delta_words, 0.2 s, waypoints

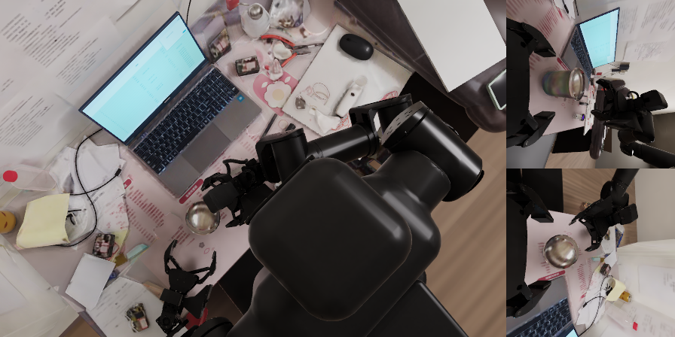R -105 1090 18, -59 70 -40, -56 0 83, 105. L -156 1152 -67, 29 16 94, 96 -1 -29, 105. Camera 1217, 0 99 11, 100 0 0

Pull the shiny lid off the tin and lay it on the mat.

R left 5 down 3 near 5 ccw 2 L right 1 down 1 away 2 tipaway 1 cw 1
